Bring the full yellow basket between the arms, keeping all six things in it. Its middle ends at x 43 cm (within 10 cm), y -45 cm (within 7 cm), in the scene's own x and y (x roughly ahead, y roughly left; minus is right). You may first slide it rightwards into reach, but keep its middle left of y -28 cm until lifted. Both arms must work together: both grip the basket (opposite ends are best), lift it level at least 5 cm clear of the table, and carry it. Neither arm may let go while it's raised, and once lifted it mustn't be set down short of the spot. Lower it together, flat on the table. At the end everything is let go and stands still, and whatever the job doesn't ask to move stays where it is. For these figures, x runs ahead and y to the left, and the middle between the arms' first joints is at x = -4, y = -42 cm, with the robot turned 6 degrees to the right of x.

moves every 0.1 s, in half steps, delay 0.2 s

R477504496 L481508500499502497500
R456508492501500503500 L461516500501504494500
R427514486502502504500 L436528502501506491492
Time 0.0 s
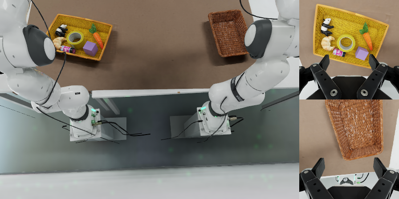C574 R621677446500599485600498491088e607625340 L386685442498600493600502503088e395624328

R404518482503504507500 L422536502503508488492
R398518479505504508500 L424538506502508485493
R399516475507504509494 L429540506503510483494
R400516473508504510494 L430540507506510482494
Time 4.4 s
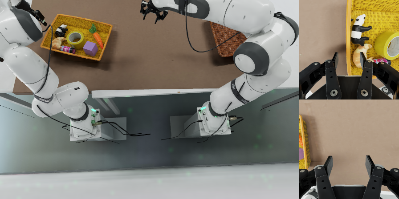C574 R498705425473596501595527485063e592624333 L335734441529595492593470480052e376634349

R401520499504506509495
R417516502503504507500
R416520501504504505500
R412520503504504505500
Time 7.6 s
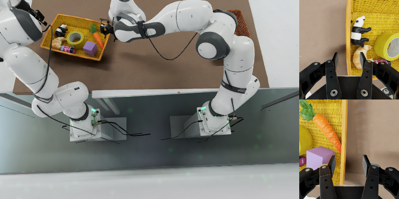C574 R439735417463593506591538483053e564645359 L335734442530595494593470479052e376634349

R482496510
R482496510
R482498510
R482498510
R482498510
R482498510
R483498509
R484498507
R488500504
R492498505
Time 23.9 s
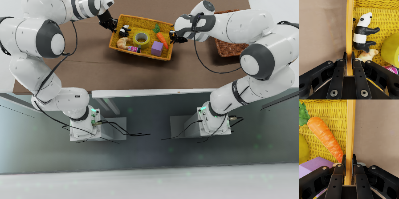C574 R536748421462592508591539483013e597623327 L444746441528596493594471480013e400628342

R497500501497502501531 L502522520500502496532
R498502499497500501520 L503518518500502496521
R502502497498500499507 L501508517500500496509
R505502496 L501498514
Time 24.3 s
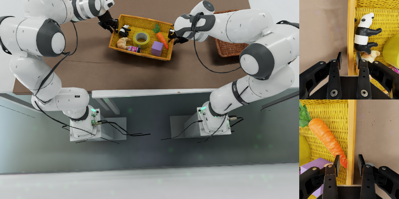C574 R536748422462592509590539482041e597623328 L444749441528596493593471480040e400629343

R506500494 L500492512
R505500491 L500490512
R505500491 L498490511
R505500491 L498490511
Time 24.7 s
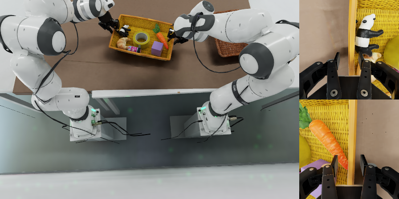C574 R535749423462592510590539482044e597623328 L444750442529595493593470480045e400629345

R505500491 L498492511
R505500491 L499492509
R513482489 L494474510
R521464489 L488456512
R536428487 L476420513
R550396483 L463390508
R559378479498498499506 L456374504498502499506
R561378476499498497506 L453370497499502502506
R555400474499498497506 L460390493499502502505
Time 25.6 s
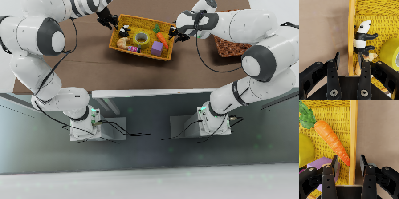C574 R538740423461592508590540481045e600622323 L442741446530595494593469480045e399629343

R548424475 L467414489
R537456478 L473444486
R529478482499498495500 L478466487
R524492484500498493500 L480480486
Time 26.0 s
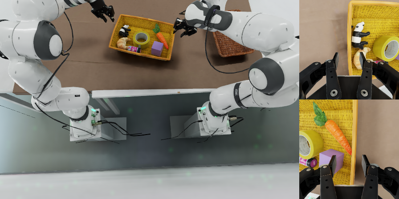C574 R543727422459591509589542481051e603622313 L439728447531595494593468480050e399627338

R523496486500498493500 L482482487
R523496486499498495500 L482482487
R521496485499498495500 L482482487
R521496485499498495500 L482482487
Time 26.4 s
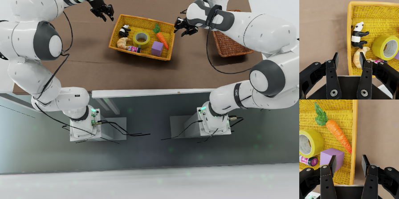C574 R543726422459591509589541482050e604622312 L439727447531595494593468480050e399627338

R521496485499498495500 L482482487
R521496485499498495500 L483482490
R521496485499498495500 L486486492
R520494486 L490490494
R516494489 L493498496
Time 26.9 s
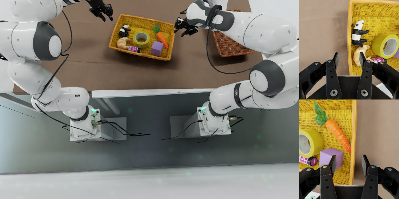C574 R544726421460591508590541482051e604622311 L437725445531595493593468480050e399626337

R511494490 L495504497
R507498492 L497506498
R505500491 L497506498
R505502491 L497506498
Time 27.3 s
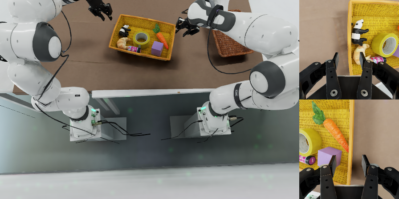C574 R545725421461592508590540482051e604622310 L437724445531595493593468480050e399626336

R505502491 L497506498
R505502491 L497506498
R505502491 L497506498
R505500491 L498506499
R504500493 L499506497
R502498497 L501504498
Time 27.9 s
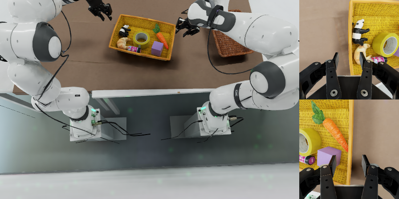C574 R545726420461592508590540482051e604622310 L436725445530595493593469479050e399626336

L501504498
L501504498
L501504498
L501504498
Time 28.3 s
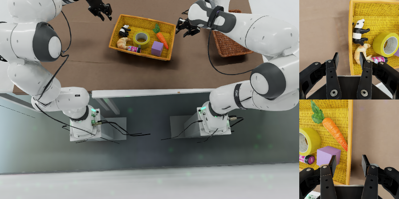C574 R546725420461592508590539482051e604622309 L436725445530595493593469479050e399626336

L501504498
hold
hold
hold
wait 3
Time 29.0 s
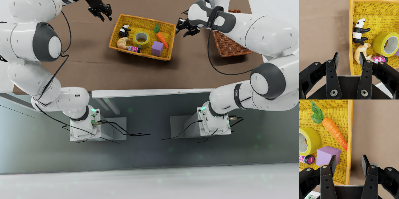C574 R546725420462592508590539482050e604622309 L436725445530595493593469479050e399626336

hold
hold
hold
hold
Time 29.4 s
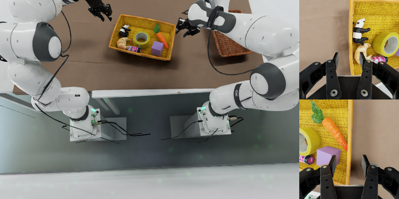C574 R546725420462592508590539482050e604622309 L436725445530595493593469479050e399626336

hold
hold
hold
hold
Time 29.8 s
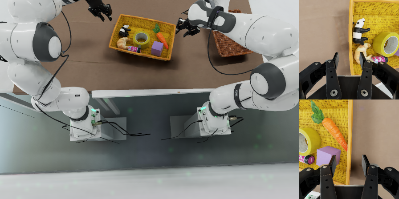C574 R546725420462592508590539482050e604622309 L436725445530595493593469479050e399626336

hold
hold
hold
hold
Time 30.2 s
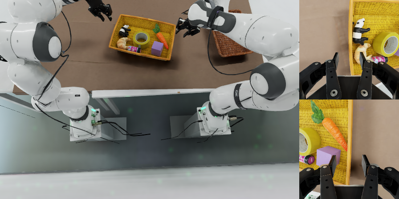C574 R546725420462592508590539482050e604622309 L436725445530595493593469479050e399626336

done
